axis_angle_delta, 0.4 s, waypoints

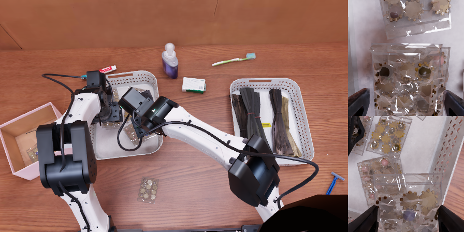R 347 131 120, 35 16 -92, 37 -93 -2, 52. L 411 283 30, 20 2 -98, 9 -100 0, 68. Camera 6 58 896, 42 -1 -91, -3 -100 0

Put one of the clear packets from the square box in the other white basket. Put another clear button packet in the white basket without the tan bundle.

right position: 0.0 0.0 0.1; rotation: 0.78 -0.63 0.00 0.1; gripper: 1.1
left position: 0.1 1.2 7.6; rotation: 0.05 0.02 1.00 13.1; gripper: 6.8
